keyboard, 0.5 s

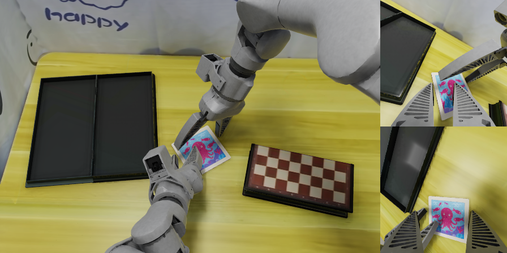R 22 827 452, -34 92 -18, 79 38 48, 118. L -12 833 408, 11 63 76, 89 -41 20, 47. Camera 861, 0 86 51, 100 0 0

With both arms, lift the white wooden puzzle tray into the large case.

R> d1 L> d6 r1 s2
